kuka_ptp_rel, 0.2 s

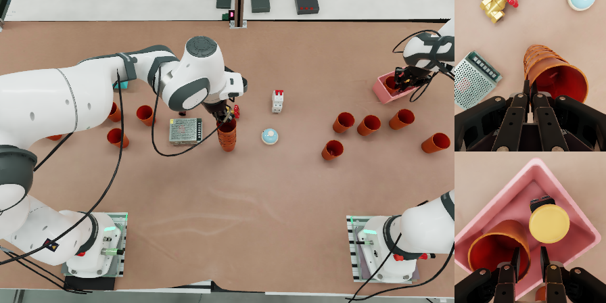R joints -3 27 -12 -114 9 139 -2, 589 -673 73, 0 1 -100, -32 -95 0, 28. L joints -27 9 -23 -118 -1 129 -11, 366 70 217, -3 -8 -100, -64 -77 8, 4. Camera -39 29 1061, 32 2 -95, 1 -100 -1

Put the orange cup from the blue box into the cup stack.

L: PTP_REL {A1 -0.08, A2 0.28, A3 0.08, A4 -0.46, A5 0.10, A6 0.79, A7 -0.07}
L: GRIP(0.0)
